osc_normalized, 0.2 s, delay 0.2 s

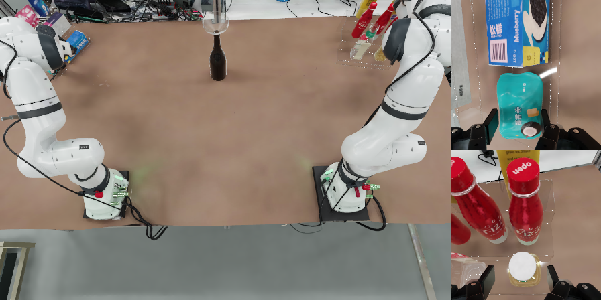R 650 -856 196, 48 -9 -87, -18 -98 0, 70. L 649 891 56, 24 49 -84, -40 -74 -54, 57. Camera -304 -4 1158, 37 -1 -93, -3 -100 -1

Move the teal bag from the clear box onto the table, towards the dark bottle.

[0.015, -0.004, -0.026, 0.000, 0.000, 0.000, -0.53, 0.010, 0.015, -0.025, 0.000, 0.000, 0.000, -0.24]
